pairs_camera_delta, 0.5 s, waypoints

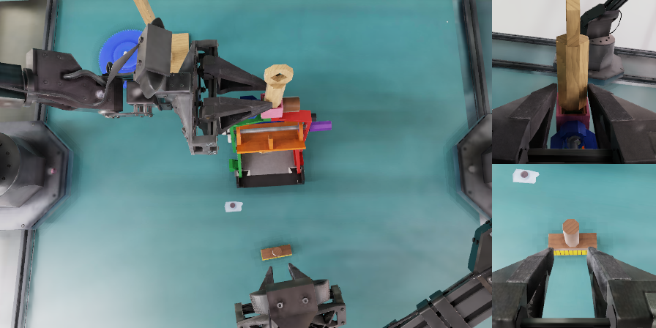R 56 170 671, -10 -53 84, 98 -18 0, 25. L 24 -92 572, 100 -1 1, 1 94 -33, 21. Camera 792, -5 -22 -97

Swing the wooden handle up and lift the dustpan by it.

R: position x=+0 y=+0 z=+0 grip=+1 | L: position x=-3 y=-36 z=-65 rotation rx=+4.1 ry=+2.8 rz=-2.0 grip=-21
